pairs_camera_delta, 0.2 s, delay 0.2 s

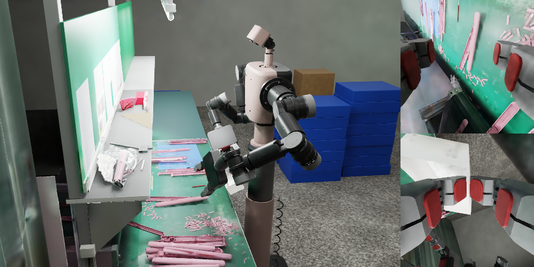R 183 208 2014, 31 87 -38, 93 -36 -7, 9. L 4 225 1792, -28 35 89, 23 93 -29, 106. Camera 1027, 0 -94 -34

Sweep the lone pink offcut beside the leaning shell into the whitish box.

R: position x=-2 y=-4 z=+1 rotation rx=+0.0 ry=+0.2 rz=-0.1 grip=-1 | L: position x=+0 y=+0 z=+0 grip=-1
